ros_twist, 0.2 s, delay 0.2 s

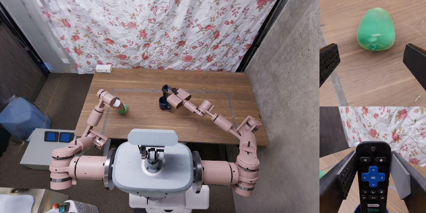R 634 -49 243, 71 69 -12, 69 -72 -5, 41. L 541 310 95, 29 -10 -95, -31 -95 0, 81. Camera -176 -22 1248, 54 1 -84, 4 -100 1

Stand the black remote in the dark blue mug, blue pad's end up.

right_twist: {linear: {x: -0.003, y: 0.002, z: -0.010}, angular: {x: 0.01, y: -0.04, z: 0.04}}
right_gripper: {position: 0.030}
left_twist: {linear: {x: 0.000, y: 0.000, z: 0.000}, angular: {x: 0.00, y: 0.00, z: 0.00}}
left_gripper: {position: 0.082}
